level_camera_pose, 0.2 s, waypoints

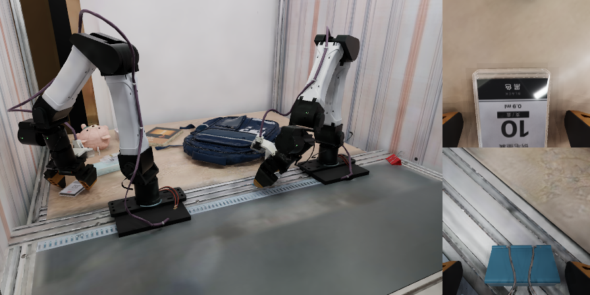R 122 436 874, -60 76 25, 40 2 92, 79. L -438 444 841, 5 98 21, 98 -1 -19, 77. Camera 457, 0 36 93, 100 0 0
R530609468440576525540502592079 L391611460505598521598499481077

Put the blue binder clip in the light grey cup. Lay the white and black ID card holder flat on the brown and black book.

R531611469442577526539498592078 L391611460504598520598499481077
